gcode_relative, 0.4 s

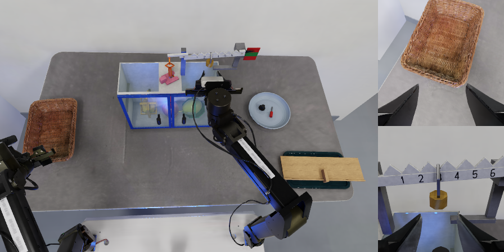R 485 -135 366, 99 1 -17, 1 -100 0, 40. L 254 435 251, 57 26 -78, 42 -91 0, 53. Camera 7 -18 1002, 42 -6 -91, -3 -100 5

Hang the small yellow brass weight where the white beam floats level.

T1 G91 G1 X18.1 Y0.0 Z-2.4 A-0.5 B0.2 C0.4 S40.7
T2 G91 G1 X0.0 Y0.0 Z0.0 A0.0 B0.0 C0.0 S52.7
